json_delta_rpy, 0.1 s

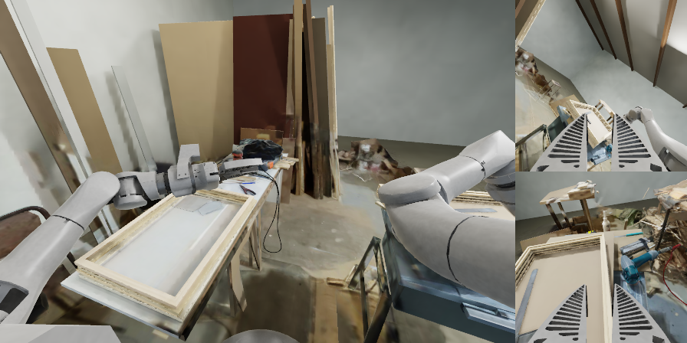R 212 -774 174, -1 -75 -66, -97 17 -18, 44. L 324 30 310, 34 -94 4, -66 -21 72, 44. Base. Camera -235 25 575, 89 0 -45, 0 -100 1

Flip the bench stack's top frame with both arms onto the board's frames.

{"right": {"position": {"x": -0.6, "y": 0.0, "z": 0.1}, "rotation": {"roll": 0.0, "pitch": 0.2, "yaw": 0.0}, "grip": 0.38}, "left": {"grip": 0.38}}
